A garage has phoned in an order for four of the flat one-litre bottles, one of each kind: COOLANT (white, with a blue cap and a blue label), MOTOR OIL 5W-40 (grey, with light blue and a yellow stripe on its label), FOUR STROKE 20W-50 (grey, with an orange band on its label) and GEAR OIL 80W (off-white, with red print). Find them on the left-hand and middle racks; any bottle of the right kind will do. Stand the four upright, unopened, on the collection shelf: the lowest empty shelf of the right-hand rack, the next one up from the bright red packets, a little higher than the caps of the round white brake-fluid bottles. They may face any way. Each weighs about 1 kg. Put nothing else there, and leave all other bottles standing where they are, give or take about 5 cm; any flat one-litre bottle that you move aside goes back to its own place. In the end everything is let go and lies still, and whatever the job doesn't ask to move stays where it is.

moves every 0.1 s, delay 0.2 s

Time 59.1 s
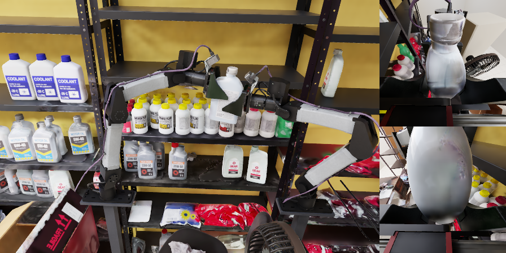C529 R538608494405497531531501595063 L543596491595510470470498405061

hold
R500501499
R500496498501499501490 L500504500499500502490
R501491498502499502490 L501507501498500503490
R501488497503499503490 L501509501498500503490
R501485497504499504490 L501511501498500504490
R501482497505499505490 L501513500497500505490
R502479497505499506490 L501515500497500505490
R502476497506499506490 L501516501496500506490
R502474497507499507490 L501518501496500506490
R502474496507499507490 L501518501496500506490
R502474496507499507490 L501518500496500506490
R502474496507499507490 L501518500496500506490
R502474497507499507490 L501518501496500506490
R502474497507499507490 L501518501496500506490
R502475496507499507490 L501518501496500506490
R501475496507499507490 L501517500496500506490
R501475496506499507490 L501517500496500506490
R502476497506499506490 L501517500496500506490
R502476497506499506490 L501517501496500506490
R502476497506499506490 L501516501496500506490
R501477496506499506490 L501516500497500506490
R501477496506499506490 L501516500497500506490
R501477497506499506490 L501516500497500506490
R502478498506500506490 L501516501497500506490
R502478497506499506490 L501515501497500506490
R501478497506499506490 L501515501497500505490
R501478497506500506490 L501515501497500505490
R501478498506500506490 L500514500497500505490
R501478498507500506490 L500514500497500505490
R501478498507500506490 L500513500497500505490
R501477498507500507490 L500512501498500504490
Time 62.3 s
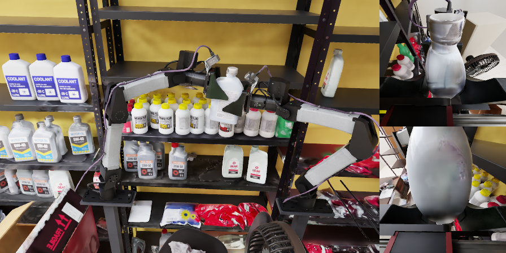C529 R538608494405498531531501595063 L543597491595510470470498405061

R501477499508500507490 L500510501498499504490
R500476499508500507490 L500510500498499504490
R500476499508500507490 L500509500498499504490
R500475500508500508490 L499508501498499504490
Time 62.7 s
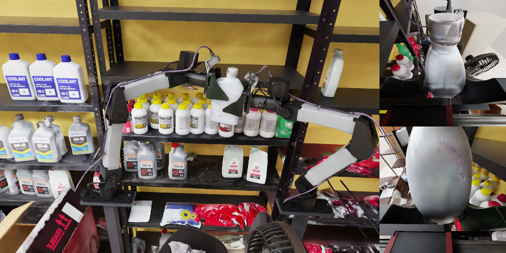C529 R539609493405499531531502595063 L543597491595510469469497405061

R499475500509500508490 L499508501498499503490
R499474500509500508490 L499507501498499503490
R499474500509500508490 L499507500497499503490
R499473501509500509490 L499506500497499503490
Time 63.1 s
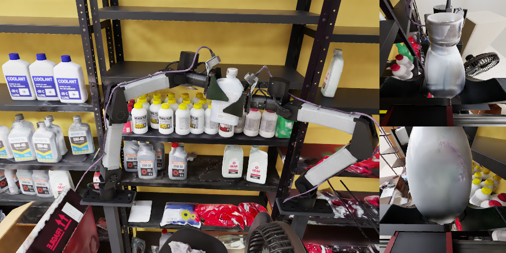C529 R539610493405501531531503595063 L543598491594511469469498405061

R499474501509500509490 L499506501497499503490
R499473501509500509490 L499506501497499503490
R499488505505502505490 L498492500501499498527
R500503509501504501490 L497477499504499493527
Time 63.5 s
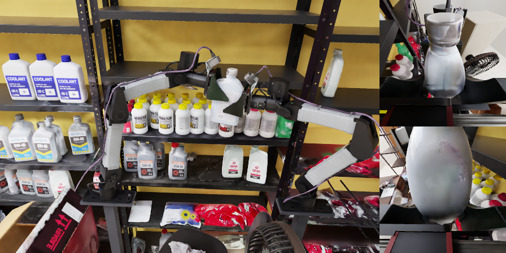C529 R539610493405501531531503595063 L544598490594511469469498405061

R500513512499505498490 L497468499506499489524
R500526518495507495490 L497452499510499483500
R498543524491509492490 L495441498512499480500
R507545522490509491490 L485442502513498480500
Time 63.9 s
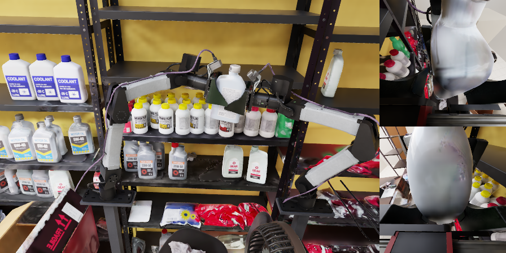C529 R540605491404497529529501596063 L543602490594515468469493405087

R516545519490509491490 L475443506513498480500
R528545514489509491490 L462444510514499480500
R538544510489509492490 L451441513515499480500
R527547510489507493490 L459435505515500479500
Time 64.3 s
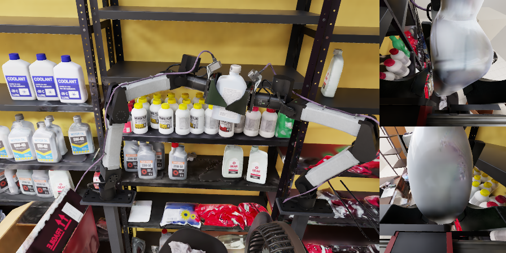C529 R542605491405498531531501595063 L542604492594516469470492405087

R526554513487508491490 L459436499516502480500
R526563519484510489490 L457443498516503482500
R520569525481510488490 L464449496515503483500
R511569527481510488490 L473450495514502484500
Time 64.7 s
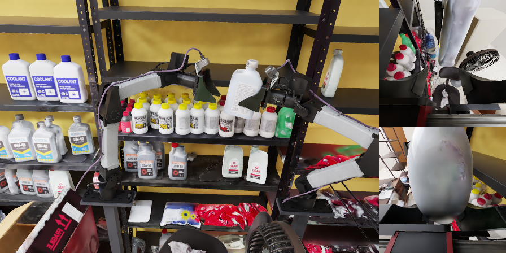C529 R554599487406492533533497594063 L531602498595514471472495404087

R514566528480512490490 L470453492514501485500
R525565530480515490490 L460456496513499487500
R523563530481515491490 L462454495513499487500
R528559532481518492490 L458452497514497486500
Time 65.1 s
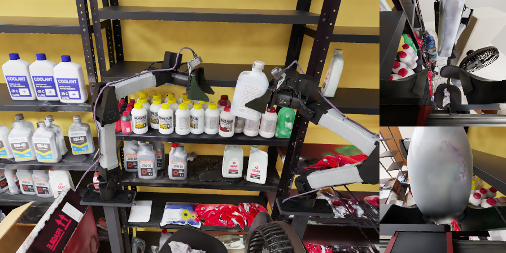C529 R561600487407494537538498593063 L525601500595513472472497404087

R530559534480519493490 L456456496515497487500
R523562534479516493490 L464460494514497488500
R515562535479514493490 L475458492514499488500
R518561536478515494490 L473460491514497489500
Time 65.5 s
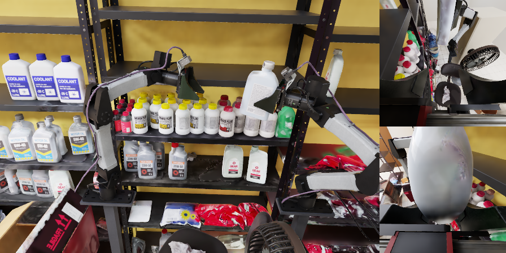C529 R570600488413493548548496587063 L514601503596513477477498403087

R515562536477514494490 L476463491513498489500
R527560538478519495490 L465463494514495490500
R536555539479523497490 L458463497514492490500
R545551540480527498490 L452467498514489491500
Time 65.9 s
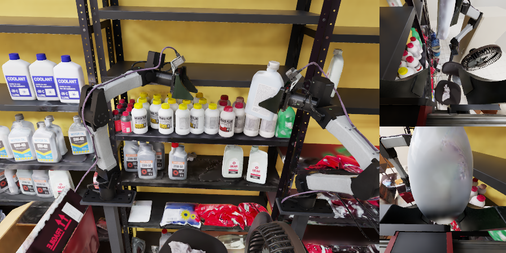C529 R575601490417494555555497584063 L509601505597513481481498402087

R549549540481529499490 L450470498513488492500
R549547539480528500490 L452471497513487493500
R551545539481528502490 L453473498513486494500
R553542538481529503490 L454476498512485495500
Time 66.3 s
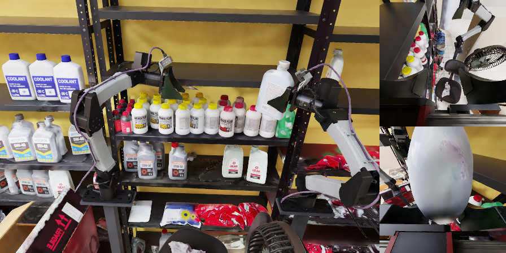C529 R587600494431493572572496569063 L495602508599514494494498400087

R555538535483529504490 L454477498513484496500
R556535533484528505490 L454478498513483497500
R559532532485528506490 L455479498513482497500
R561530530486528506490 L456480499512481498500
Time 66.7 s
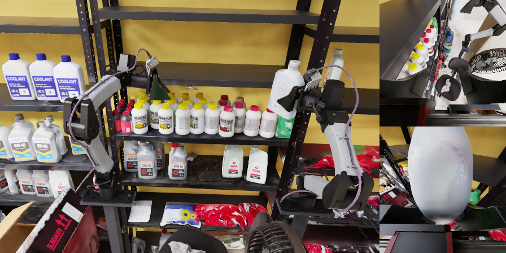C529 R600600497451493587587497549063 L481604511598516512513495401087

R561529528487527507490 L456482499512479499500
R563531528487526508490 L457482500512478499500
R566532528488526509490 L457484501512477500500
R569531527488526510490 L457484502512477501500
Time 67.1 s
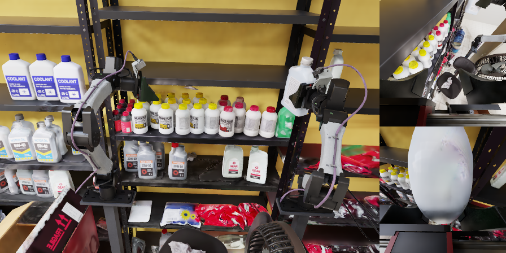C529 R613597499473491596596494526063 L466607513593518532534493406087

R572529527490524510490 L457484503512476502500
R574526527491523510490 L457484503512476503500
R575524525493522509490 L457485502512475503500
R575522524494520509490 L457485502512475504500
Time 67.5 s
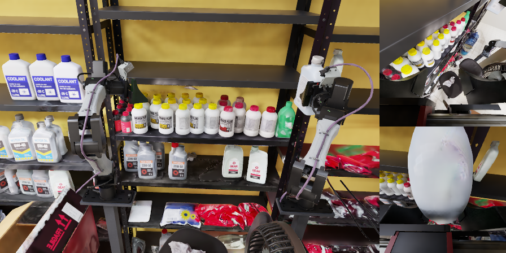C529 R626597500493492599600495506063 L451610515582520554556490418087

R576520521495519509490 L458485502511476504500
R576519520496517508490 L458484502511476505500
R577521518497516509490 L457483503512477505500
R576523516497515509490 L457482503512477506500
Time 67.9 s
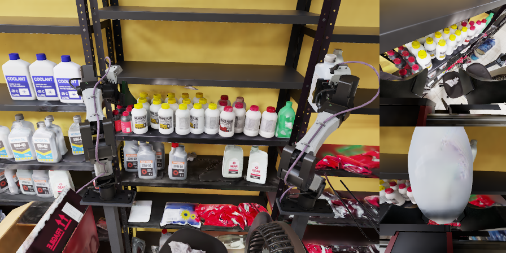C529 R641595504509492599599495490063 L437614517565522572575489435087

R576525514497513510490 L457480503513477507500
R577526513497513510490 L458478503513478508500
R577526511498512510490 L457476504514479509500
R576526509498511510490 L455473505515480511500
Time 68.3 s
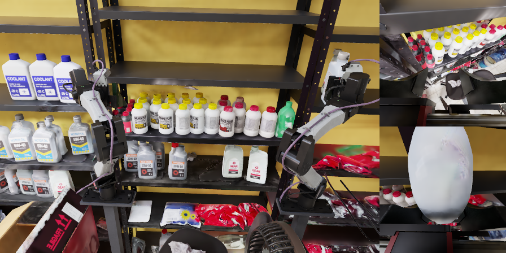C529 R656594507517492598598494482063 L422618519546525585589486456087

R577527507498510510490 L454473507516482512500
R576528505498510511490 L453473508515483512500
R576530504498509511490 L453473508515484512500
R576532502499509512490 L452471509515485513500
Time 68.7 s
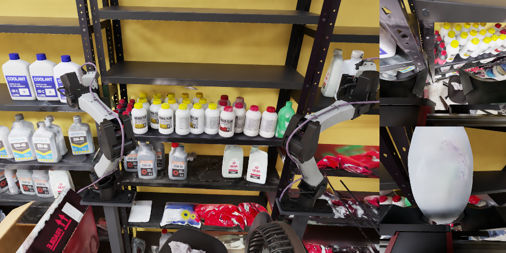C529 R670593509522491597597493478062 L409620519528525593596486474087

R577533501499508512490 L451473509514486513500
R563535500499508513490 L466469507514490514500
R563536499498508513490 L466468507514490514500
R564537498499507513490 L462469507514490514500
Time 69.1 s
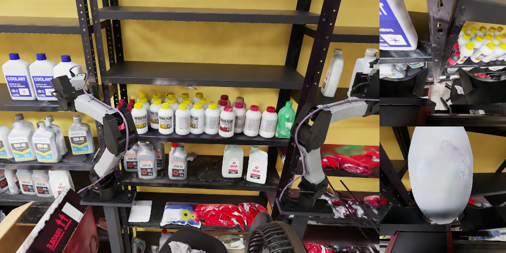C529 R685591511523489597597492476062 L395623520515524596598486488087

R573537498499507513490 L453468507514488515500
R566541496499509515490 L464467506513491515500
R565545495498509517490 L464467506513492515500
R564546495498508518490 L462465506514492516500
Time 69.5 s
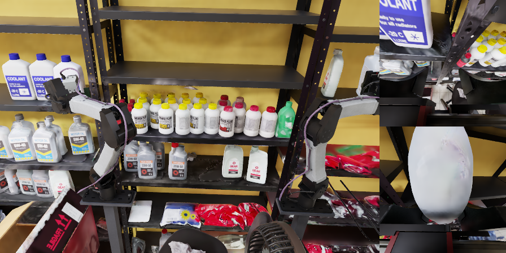C529 R695589512521487597597489478062 L384626522506523597599485497087

R557543496499508517490 L467465505513493516500
R556545494499509517490 L465467505512493515500
R554549493499510519490 L463465505513493516500
R550548494499509519490 L468463504512493516500
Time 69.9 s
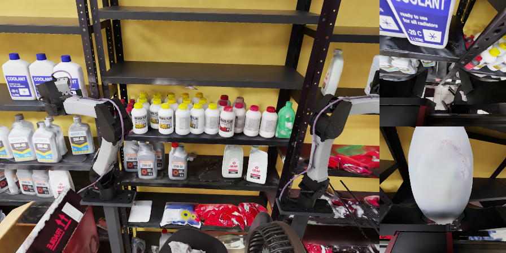C529 R703588512519487597597488479062 L374627523500522598599486503087

R547549494499511519490 L468463505512494516500
R543550493498511520490 L470460505513494517500
R541551493498511520490 L467460504513493517500
R541551493498511520490 L474459503512494517500
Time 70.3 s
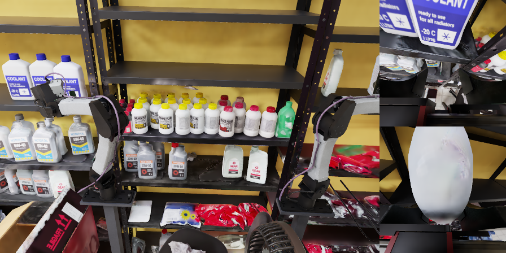C529 R705587512518487597597486480062 L366630524495521598599485508087

R542552493498512521490 L478458502511495517500
R540550494498511520490 L479458502511495517500
R533544495499510518490 L478459502511495516500
R523535497499509515490 L479458502511495516500
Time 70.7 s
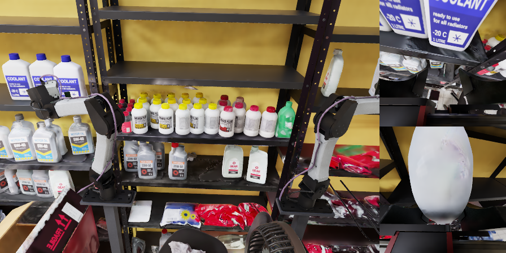C529 R709590512519488597597489479062 L360631524492519598598486511087

R512521498499506510490 L481457502510496517500
R504506499500503503490 L482456502510496517500
R498495500 L482455501510496517500
R495492501501499496490 L482453501511495518500
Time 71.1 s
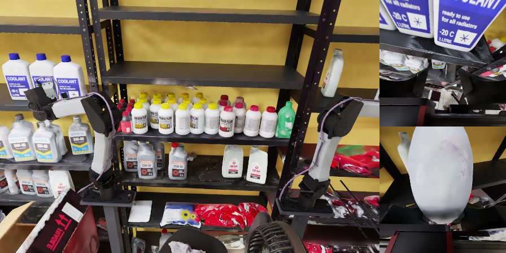C529 R716602511529494595596505471062 L356632525490518598598485513087

R494492501501498496490 L484451501511496518500
R494492501501498496490 L487451501510496518500
R495491501501498496490 L489452501510497517500
R495491501501498496490 L489452501510497517500
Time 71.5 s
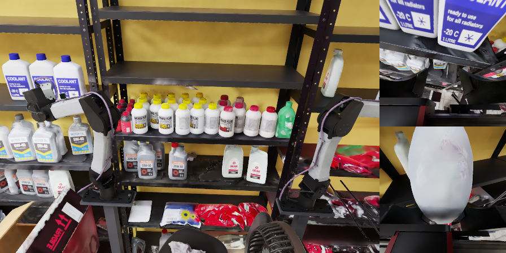C529 R717602511531495595595506470062 L354633525489518598598485514087

R495491501501498496490 L490452501510497517500
R495493501500498496490 L490452501510497517500
R495494501500498497490 L491455500509497516500
R495496501 L494461500508498515500
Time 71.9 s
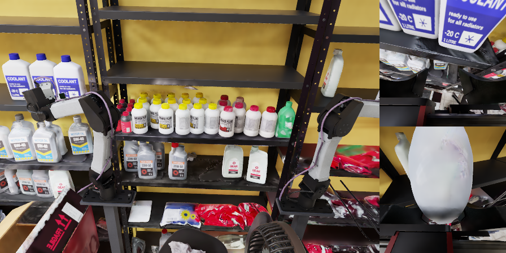C529 R717602511531494595595505470062 L353631525488516598598486515087

R496496500 L497470500506499512500
R497496500 L499480500504499509500
R498497500 L499488501503500506500
R498497500 L500496501
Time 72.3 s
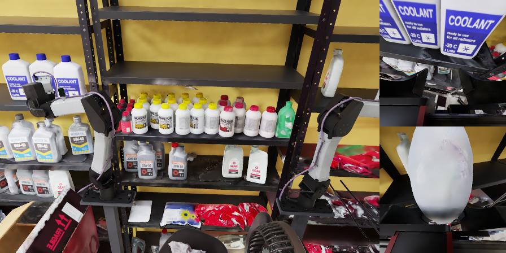C529 R716601511529493595596504471062 L351623525485510598599495516087

R499497499
R499497499 L501503500
R499498500 L501504500
L501504500
